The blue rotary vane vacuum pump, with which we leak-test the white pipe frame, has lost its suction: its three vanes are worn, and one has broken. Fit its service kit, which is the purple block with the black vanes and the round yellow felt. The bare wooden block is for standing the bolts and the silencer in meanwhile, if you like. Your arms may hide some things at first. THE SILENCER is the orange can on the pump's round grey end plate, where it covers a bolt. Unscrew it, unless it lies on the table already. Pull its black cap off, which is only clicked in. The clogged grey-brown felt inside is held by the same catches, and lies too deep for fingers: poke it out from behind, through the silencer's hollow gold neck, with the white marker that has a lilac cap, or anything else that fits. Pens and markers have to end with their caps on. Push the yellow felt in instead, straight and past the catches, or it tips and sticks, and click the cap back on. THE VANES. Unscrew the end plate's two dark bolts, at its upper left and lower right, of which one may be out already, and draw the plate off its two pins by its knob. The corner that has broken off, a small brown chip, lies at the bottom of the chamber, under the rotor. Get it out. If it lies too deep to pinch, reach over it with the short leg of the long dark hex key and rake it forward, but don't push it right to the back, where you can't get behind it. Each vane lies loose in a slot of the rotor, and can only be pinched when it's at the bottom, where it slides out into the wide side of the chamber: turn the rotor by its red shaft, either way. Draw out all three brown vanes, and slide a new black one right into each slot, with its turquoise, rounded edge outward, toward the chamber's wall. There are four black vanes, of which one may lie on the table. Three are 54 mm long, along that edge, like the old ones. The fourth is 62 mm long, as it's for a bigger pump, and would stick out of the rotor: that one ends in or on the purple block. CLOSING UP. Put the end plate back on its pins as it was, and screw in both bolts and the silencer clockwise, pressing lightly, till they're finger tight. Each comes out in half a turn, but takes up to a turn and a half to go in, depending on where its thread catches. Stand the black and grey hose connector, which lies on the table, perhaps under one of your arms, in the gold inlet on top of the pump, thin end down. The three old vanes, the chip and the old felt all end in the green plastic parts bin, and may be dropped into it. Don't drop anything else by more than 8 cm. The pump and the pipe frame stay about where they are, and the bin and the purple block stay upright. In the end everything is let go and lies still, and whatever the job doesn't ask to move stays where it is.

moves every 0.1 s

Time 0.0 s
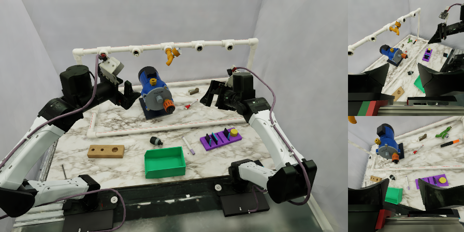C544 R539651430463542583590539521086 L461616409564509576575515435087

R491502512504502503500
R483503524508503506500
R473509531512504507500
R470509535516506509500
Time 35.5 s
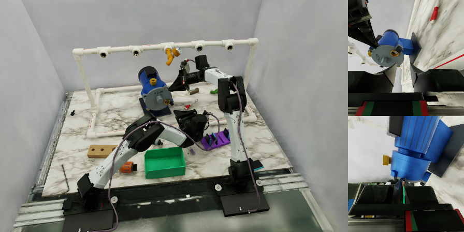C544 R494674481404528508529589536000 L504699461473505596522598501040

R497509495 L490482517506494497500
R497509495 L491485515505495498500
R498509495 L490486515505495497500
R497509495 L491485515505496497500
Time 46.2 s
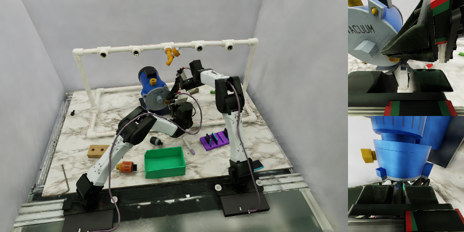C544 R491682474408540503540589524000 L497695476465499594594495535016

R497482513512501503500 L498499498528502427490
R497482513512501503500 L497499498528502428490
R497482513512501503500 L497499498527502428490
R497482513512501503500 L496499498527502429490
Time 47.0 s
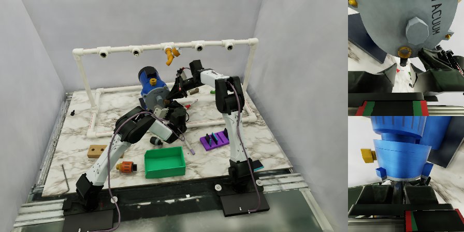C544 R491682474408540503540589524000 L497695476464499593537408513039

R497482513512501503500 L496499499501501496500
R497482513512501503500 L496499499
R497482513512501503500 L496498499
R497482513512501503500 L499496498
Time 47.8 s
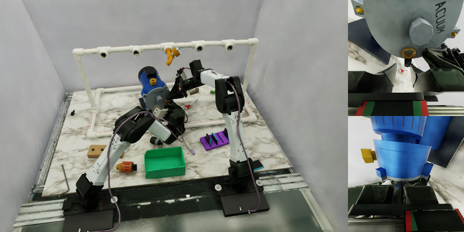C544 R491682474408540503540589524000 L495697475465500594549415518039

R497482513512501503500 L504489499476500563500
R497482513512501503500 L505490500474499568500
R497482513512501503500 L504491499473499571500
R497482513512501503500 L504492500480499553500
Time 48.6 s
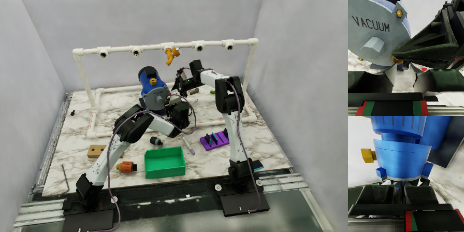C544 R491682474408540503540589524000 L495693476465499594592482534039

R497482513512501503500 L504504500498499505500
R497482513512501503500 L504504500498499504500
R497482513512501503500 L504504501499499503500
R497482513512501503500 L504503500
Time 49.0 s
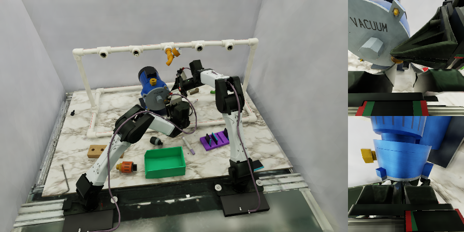C544 R491682474408540503540589524000 L495694477465499594593485535039

R497482513512501503500 L503503500
R497482513512501503500 L502502499
R497482513512501503500 L502500499
R497482513512501503500 L502500499
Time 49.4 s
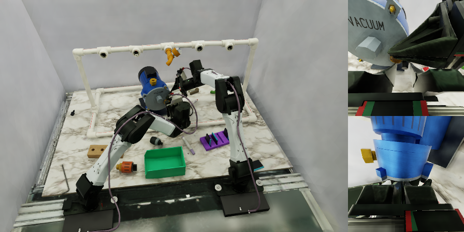C544 R491682474408540503540589524000 L495694477465499594593487535039

R497482513512501503500 L502500499
R497482513512501503500
R497482513512501503500
R497482513512501503500
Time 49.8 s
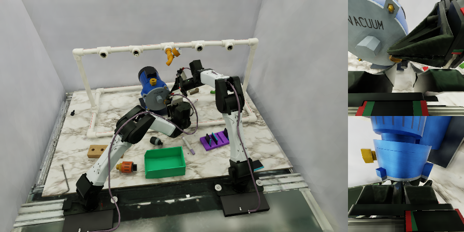C544 R491682474408540503540589524000 L496695477465499594593487534039

R497482513512501503500
R497482513512501503500 L500500500500500499460
R497482513512501503500 L500500500500500499460
R497482513512501503500 L500500500500500499475
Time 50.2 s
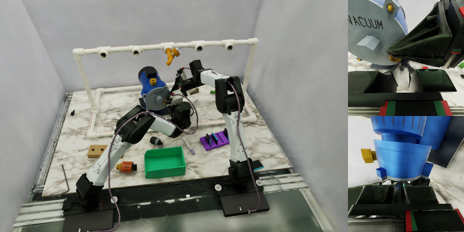C544 R491682474408540502540589524000 L496694477465499594593486534020

R497482513512501503500 L499500500500500500481
R497482513512501503500 L499500500500500500481
R497482513512501503500 L499500500500500500481
R497482513512501503500
R497482513512501503500
R497482513512501503500
R497482513512501503500
R497482513512501503500
R497482513512501503500
R497482513512501503500
R497482513512501503500
R497482513512501503500 L499500500504500488490
R497482513512501503500 L499500499509500477490
R497482513512501503500 L498501499513500467490
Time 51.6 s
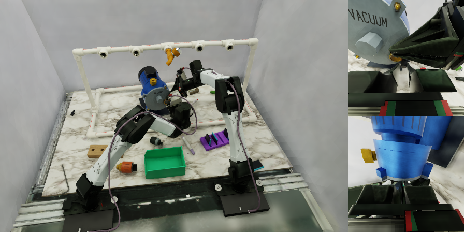C544 R491682474408540502540589524000 L496695476464499593590474534019

R497482513512501503500 L499500498515501462490
R497482513512501503500 L498500498515501460490
R497482513512501503500 L498499497515502459483
R497482513512501503500 L498499497515502459483
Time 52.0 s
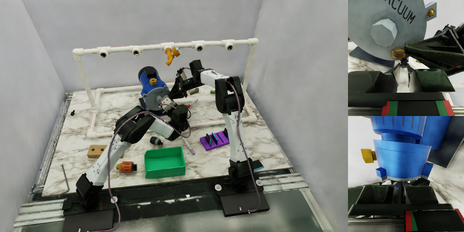C544 R491682474408540503540589524000 L497695476465498594573437526018

R497482513512501503500 L498499497515502459483
R497482513512501503500 L499499494510501471490
R497482513512501503500 L500499492506501482490
R497482513512501503500 L499499492502500492490
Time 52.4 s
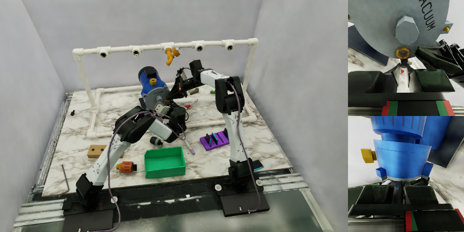C544 R491682474408540503540589524000 L497695476466498594551416517018

R497482513512501503500 L499499491
R497482513512501503500 L499499489
R497482513512501503500 L499499489
R497482513512501503500 L499499490498499502490
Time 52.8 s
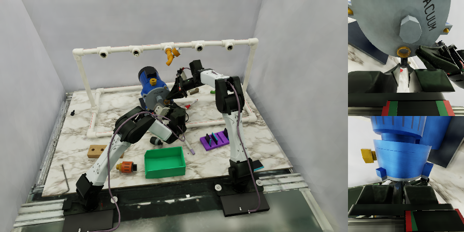C544 R491682474408540503540589524000 L497695475466498594548414516018

R497482513512501503500 L498499492498499502490
R497482513512501503500 L498499494498499503490
R497482513512501503500 L498499494498500503490
R497482513512501503500 L498499494498499503490
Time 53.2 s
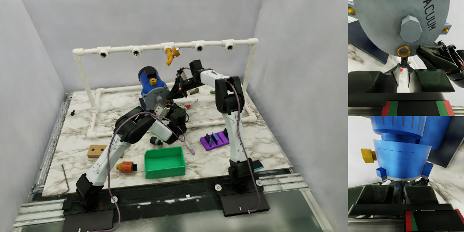C544 R491682474408540503540589523000 L497695474466498594548414516018

R497482513512501503500 L498499495498499503490
R497482513512501503500 L497499498498499502490
R497482513512501503500 L496499500
R497482513512501503500 L496499500
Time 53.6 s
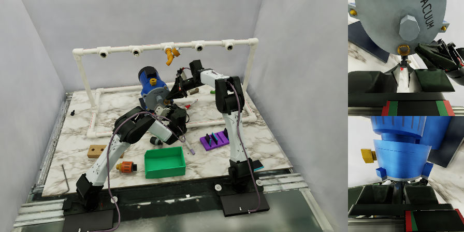C544 R491682474408540503540589523000 L498695473466499594550415517018

R497482513512501503500 L496499501
R497482513512501503500 L497499501
R497482513512501503500 L497499501
R497482513512501503500 L498499500
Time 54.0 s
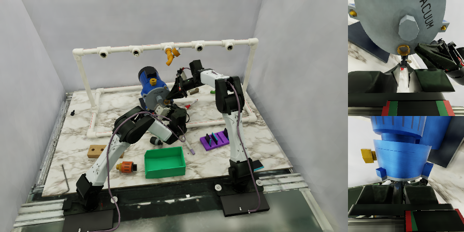C544 R491682474408540503540589523000 L498695473467500594550415518018

R497482513512501503500
R497482513512501503500 L501500495
R497482513512501503500 L503500491
R497482513512501503500 L504500486
R497482513512501503500 L506498484
R497482513513501503500 L508491475500501499490
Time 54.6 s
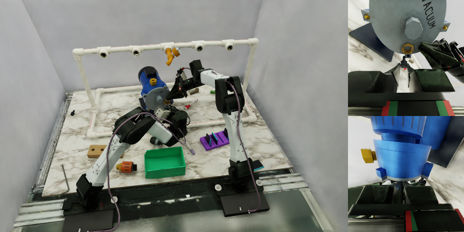C544 R491682474408540503540589523000 L496697469463500593552417521018

R497482513512501503500 L513481467500503497490
R497482513512501503500 L514478473501504496490
R497482513512501503500 L502480478498506493490
R497482513513501503500 L485492483494507493490
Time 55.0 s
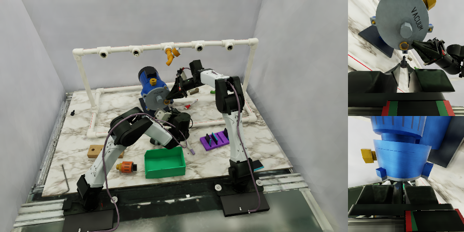C544 R491682474408540503540589523000 L496692459464502593552417522018

R497482513513501503500 L471503480488508495490
R497482513512501503500 L481503488490508494490
R497482513512501503500 L482505490488509493490
R497482513512501503500 L481511488486509493490
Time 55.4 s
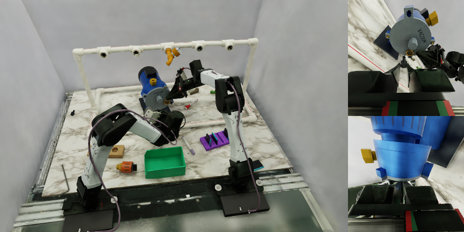C544 R491682474408540503540589523000 L487689454466510593550418527018

R497482513512501503500 L473516483482510494490
R497482513513501503500 L483511489486508493490
R500481509512501503500 L484508489485507492490
R504480505512501503500 L483512486483508492490
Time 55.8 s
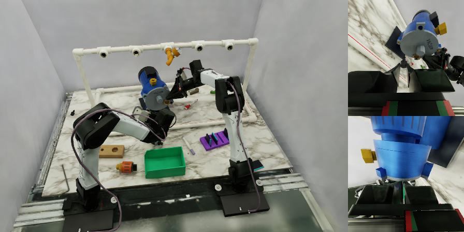C544 R491682474408540503540589523000 L476690449470525592549421537018

R506480502512501503500 L476516482480508493490
R515477500512501502500 L470512481478507492490
R523474497511501502500 L471510481478506492490
R527472494509500502500 L476513480478506492490
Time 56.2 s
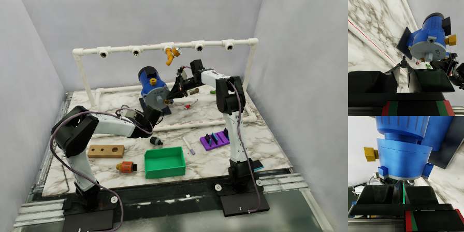C544 R492680474408539505539588529000 L463689444473541587547427549018

R532474491511503500540 L475516477476506493490
R532477487512505499540 L475517476475506492490
R527481483511505499540 L479516478477505492490
R517483487516508498512 L477514477476505492490
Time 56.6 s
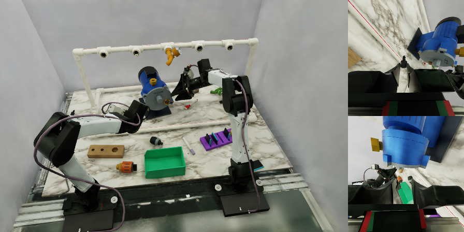C544 R500677471409540511541585532045 L451690438475558578544435562018

R510487492521510497508 L477513476475505491490
R507491495519510496500 L482512479477505492490
R504490498521512496500 L482507479477505491490
R501490498522513496500 L483503480476505490490
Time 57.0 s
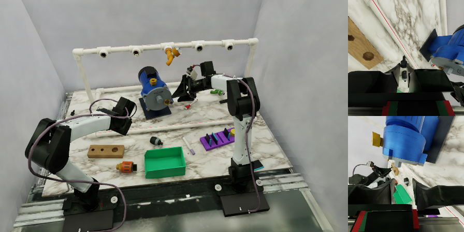C544 R501678468412542524548578541049 L439694431475574562540449576018

R501492496518511497500 L489498486481505490490
R501489496520512496500 L486493488481504488490
R501487499523514496500 L486493485479505487490
R503490498519513497500 L492493489483505488490
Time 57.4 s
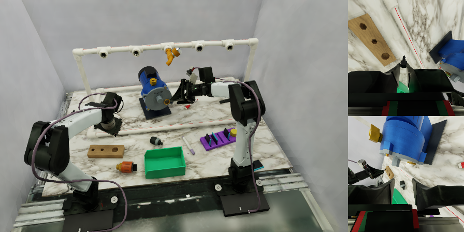C544 R500680465417542537556568547049 L429693426479586546535463586018

R502489497520514497500 L487493488482504487490
R502488500523515496500 L487496484479504487490
R504490500518513497500 L493495490483504488490
R502489498520514496500 L488496491481502487490
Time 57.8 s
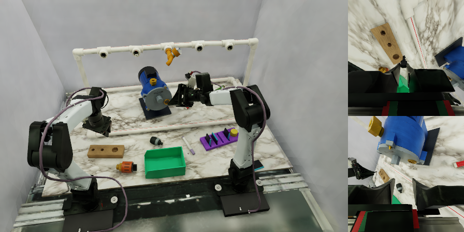C544 R498681462423540550563558551049 L420691421483594530530476592018

R503487500523516496500 L487498487478503486490
R503491495525518495500 L482499486476501484490
R501490492526518494500 L477501485475499483490
R502485497528519494500 L490517489481502485490
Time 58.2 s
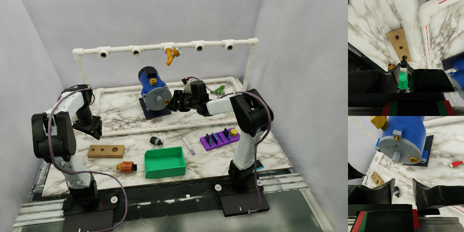C544 R495684457432536564572545552049 L410692416490599509525494597018

R505484500528520494500 L501530494487503487490
R509482503523517496500 L509529500494504490490
R509483502523518496500 L512522504497503491490
R508482500525519496500 L510512510501502493490
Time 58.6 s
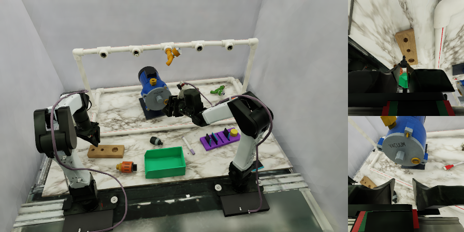C544 R492684455442528576581530551049 L409698412494600499527502596018

R506485496526520494500 L509507514502501493490
R502488491526520493500 L508507512501501493490
R503491494526521492500 L508506511501500493490
R505496495525523491500 L509506510500500494490
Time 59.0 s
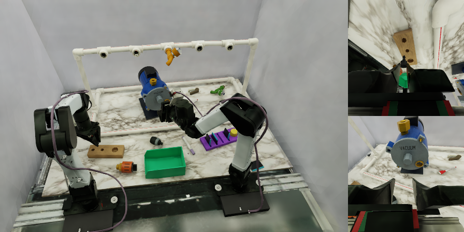C544 R486683450452513587588512547049 L410699413496600500527502596018

R505495506521521492500 L508505509501500495490
R505491515518518494500 L506502508501500496490
R509485520514514498500 L503499506502500498490
R508479523511511502500 L501498504
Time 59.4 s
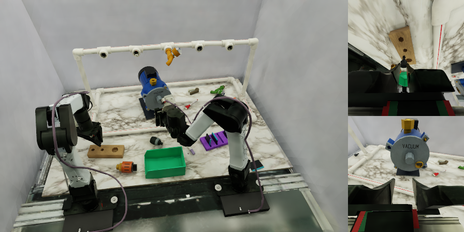C544 R483686451462506592592498539049 L411700415500600499527501596018

R507479520507507503500 L500497503
R507484520505506502500 L499497502
R508490519503505501500 L499497502
R507495516502504500500 L499498502
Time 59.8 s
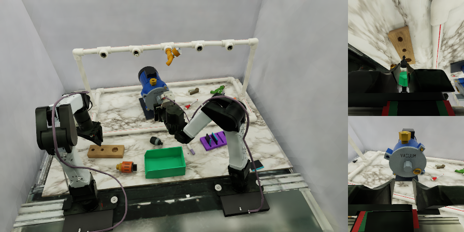C544 R483682456465500594594498535049 L411700415500600500527500596018

R506497514501503500500 L499498501
R506496513501503500500
R505496513
R505498511
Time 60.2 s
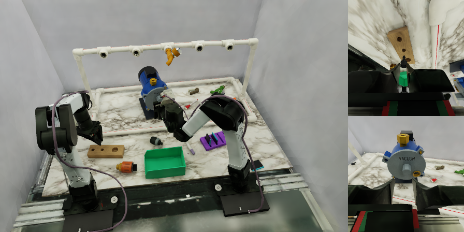C544 R482681459467498594594499533049 L411700416500600501527499596018

R506500508
R507501505
R507501504
R507501504
R507501504
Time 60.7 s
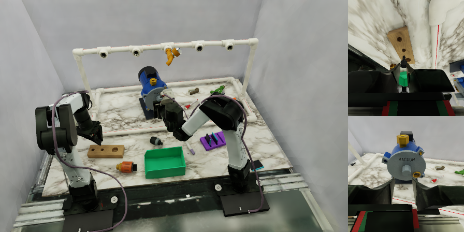C544 R482681460467498594594499533049 L411700416500600501527499596018

R507501504
R505500502
R503500500
hold
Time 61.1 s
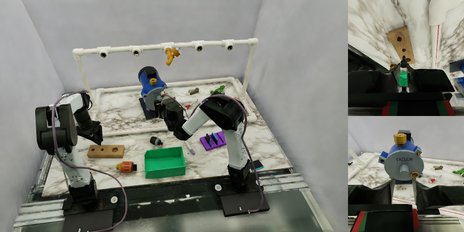C544 R483681461468499595595498532049 L411700415500600500527499596018

hold
hold
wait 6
R500498500
R500497500
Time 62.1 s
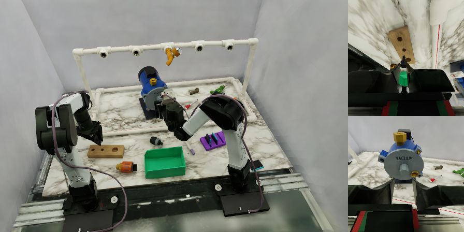C544 R484682461468500595595498532049 L411700415500600500527500596018

R500497500
R500497500
R500497500
R500497500
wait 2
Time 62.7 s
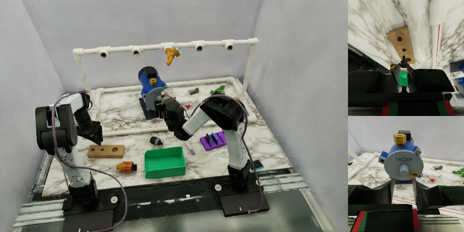C544 R484681461468499595595498532049 L411700415500600500527500596018

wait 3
L500506500
L500510500
L500514500
L500514500
R499501503 L500516498
